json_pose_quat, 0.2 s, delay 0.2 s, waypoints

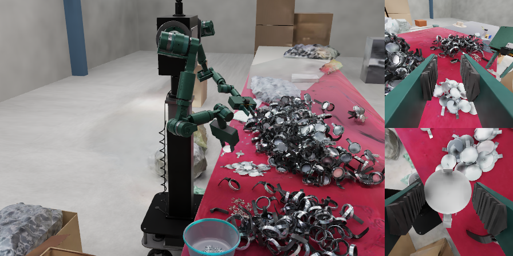R 263 -128 174, 16 46 -87, 81 -57 -15, 55. L 381 96 300, 41 -87 -27, -88 -45 11, 28. Base. Camera 310 -1900 928, -13 93 -34, 99 13 0
{"right": {"position": [0.263, -0.128, 0.174], "rotation": [0.176, -0.867, -0.430, -0.181], "gripper": 0.055}, "left": {"position": [0.381, 0.096, 0.300], "rotation": [0.352, 0.698, -0.385, 0.490], "gripper": 0.028}, "base": [0.000, 0.000, 0.000]}

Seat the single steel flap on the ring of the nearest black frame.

{"right": {"position": [0.274, -0.146, 0.230], "rotation": [0.327, -0.750, -0.470, -0.332], "gripper": 0.014}, "left": {"position": [0.341, 0.023, 0.304], "rotation": [0.422, 0.609, -0.467, 0.482]}, "base": [0.000, 0.000, -0.001]}
